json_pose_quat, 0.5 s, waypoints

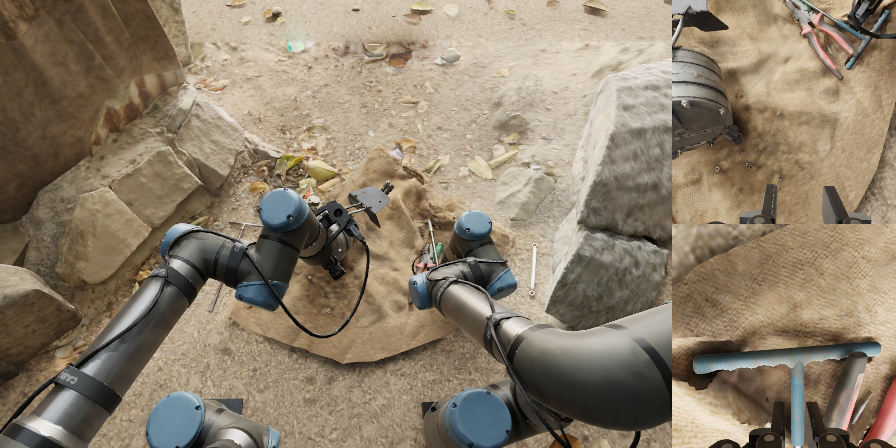R 374 -332 59, -2 0 -100, 0 100 0, 16. L 318 -13 293, 17 -27 -95, -82 -57 2, 34. Camera -112 -24 1110, 55 0 -83, -1 -100 -1
{"right": {"position": [0.374, -0.332, 0.059], "rotation": [0.010, 0.000, -1.000, -0.001], "gripper": 0.016}, "left": {"position": [0.318, -0.013, 0.293], "rotation": [0.084, 0.876, -0.454, 0.140], "gripper": 0.034}}

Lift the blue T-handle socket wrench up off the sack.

{"right": {"position": [0.373, -0.329, 0.031], "rotation": [0.010, 0.000, -1.000, 0.000], "gripper": 0.017}, "left": {"gripper": 0.035}}
